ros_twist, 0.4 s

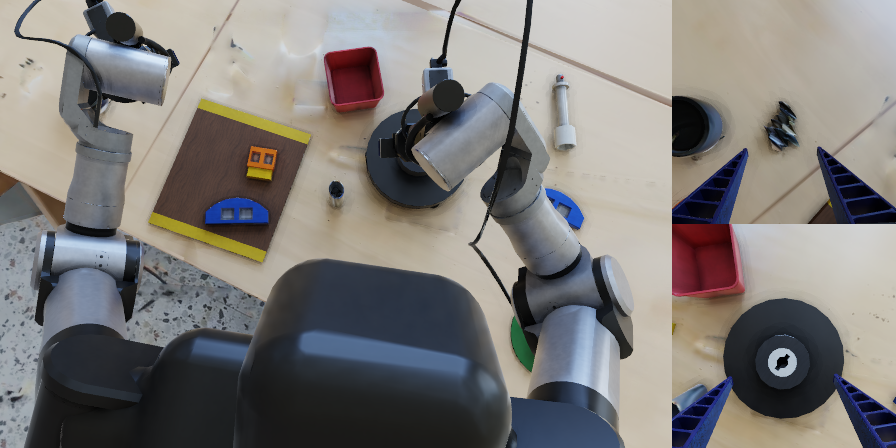R 432 -101 106, 36 9 -93, 18 -98 -3, 103. L 513 403 64, 44 29 -85, 57 -82 2, 70. Camera 92 -1 983, 21 3 -98, 14 -99 0

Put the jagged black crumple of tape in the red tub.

right_twist: {linear: {x: 0.002, y: 0.007, z: -0.007}, angular: {x: -0.04, y: 0.03, z: -0.01}}
right_gripper: {position: 0.103}
left_twist: {linear: {x: 0.018, y: 0.012, z: -0.011}, angular: {x: 0.00, y: 0.05, z: 0.09}}
left_gripper: {position: 0.069}
